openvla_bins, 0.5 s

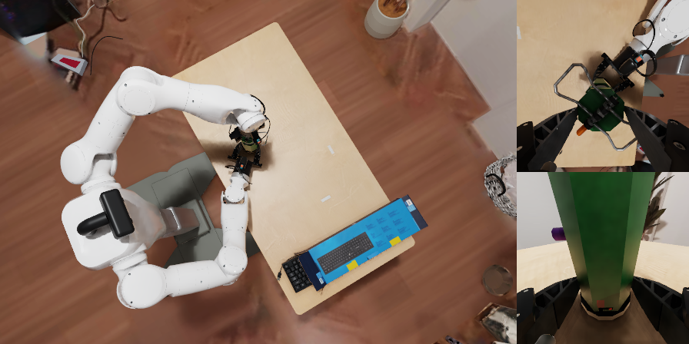R -36 -121 1412, 24 -89 38, 97 25 -3, 68. L -38 -148 1232, -1 14 99, -86 50 -8, 70. Camera 1407, 0 -14 -99

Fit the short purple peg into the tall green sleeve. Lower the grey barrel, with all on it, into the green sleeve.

128 127 126 128 128 128 164 128 129 131 128 128 128 170
